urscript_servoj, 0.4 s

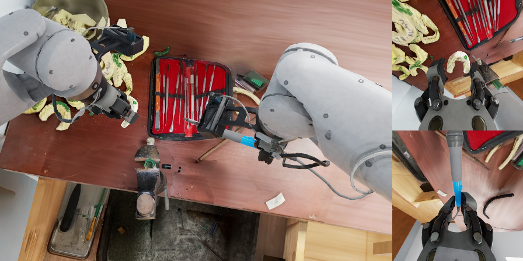R joints 30 -73 -35 -79 15 -26 67, 466 -101 90, 0 0 -100, 98 -19 0, 13. L joints -3 -47 -3 -86 -7 19 -74, 486 180 95, 10 -20 -97, -36 -92 15, 55. Camera 237 -12 778, 33 6 -94, 18 -98 0
servoj([0.5286, -1.2659, -0.6187, -1.3727, 0.2679, -0.4510, 1.1689]) # right
rq_move(228) # right
servoj([-0.0484, -0.8194, -0.0504, -1.4936, -0.1302, 0.3322, -1.2887]) # left
rq_move(140) # left

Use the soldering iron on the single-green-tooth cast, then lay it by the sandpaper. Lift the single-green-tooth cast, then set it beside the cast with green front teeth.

servoj([0.5669, -1.1526, -0.6510, -1.5283, 0.2151, -0.4149, 1.1327]) # right
rq_move(255) # right
servoj([-0.0999, -0.6760, 0.0393, -1.6060, -0.1283, 0.3046, -1.2787]) # left
rq_move(225) # left
